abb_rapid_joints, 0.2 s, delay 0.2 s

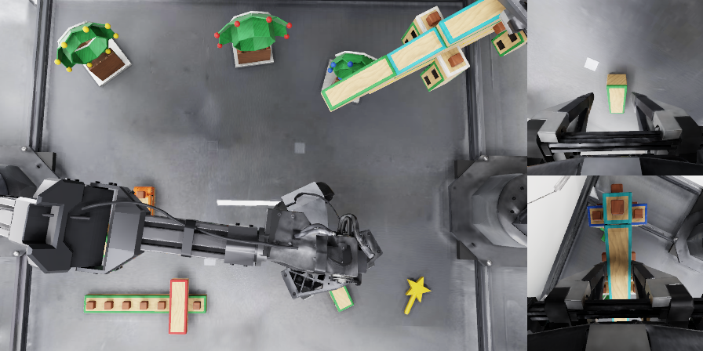R joints -40 -8 2 -24 103 109, 249 -300 291, 19 -36 -91, -89 -46 0, 31. L joints -7 54 -51 -11 82 -122, -105 -126 57, -21 -7 -98, 45 -89 -3, 52. Camera -7 -11 712, 9 -1 -100, 2 -100 1
T_ROB_R: MoveAbsJ [-40.4,-7.6,2.1,-23.8,103.4,108.9], vmax, fine, tool0;
T_ROB_R: g_MoveTo 31.3;
T_ROB_L: MoveAbsJ [-6.6,54.2,-51.5,-11.5,81.7,-121.6], vmax, fine, tool0;
T_ROB_L: g_MoveTo 51.9;

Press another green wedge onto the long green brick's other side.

T_ROB_R: MoveAbsJ [-40.3,-7.6,2.1,-23.8,103.5,108.9], vmax, fine, tool0;
T_ROB_R: g_MoveTo 0.0;
T_ROB_L: MoveAbsJ [-7.0,55.6,-54.1,-12.3,81.0,-122.3], vmax, fine, tool0;
T_ROB_L: g_MoveTo 52.2;
